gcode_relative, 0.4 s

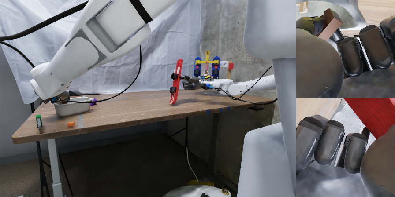R 501 -45 151, -7 99 -9, -97 -5 25, 50, tips -75 -136 221, -74 -198 222, -31 -144 124, -10 -148 122, 4 -150 111. L 508 586 72, 55 -33 -77, 65 74 15, 13, tips -47 149 222, -46 172 223, -23 143 133, -3 147 129, 11 154 117. Camera -321 512 228, 90 -39 -20, -40 -92 0

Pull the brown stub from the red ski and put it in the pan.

T1 G91 G1 X0.0 Y0.0 Z0.0 A0.0 B0.0 C0.0 S3.9
T2 G91 G1 X-0.5 Y-0.6 Z0.4 A-0.1 B0.0 C0.0 S26.5
T2 M100 (thumb) -3.4 -5.4 2.7
T2 M100 (index) -2.0 4.9 2.2
